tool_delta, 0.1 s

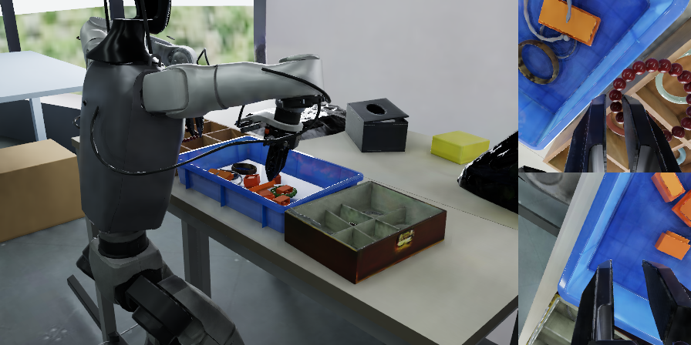R 28 358 886, -21 98 -3, 34 10 94, 21. L -150 352 1127, 14 99 -7, -98 15 11, 10. Camera 454, 0 37 93, 100 0 0

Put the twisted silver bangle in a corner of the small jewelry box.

R555547507501486460501 L438542493510493463490
